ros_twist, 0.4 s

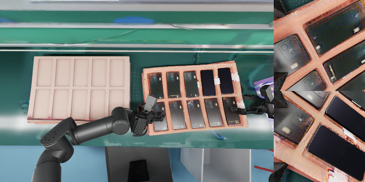R 307 -615 34, 26 43 -87, 51 -82 -25, 108. L 314 -144 33, 27 -43 -86, -51 -83 25, 108. Camera 301 -31 930, 14 -2 -99, -10 -100 0

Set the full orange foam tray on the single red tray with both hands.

right_twist: {linear: {x: -0.005, y: -0.022, z: -0.001}, angular: {x: -0.02, y: 0.01, z: -0.03}}
right_gripper: {position: 0.108}
left_twist: {linear: {x: 0.006, y: 0.022, z: -0.013}, angular: {x: 0.05, y: 0.01, z: 0.03}}
left_gripper: {position: 0.108}
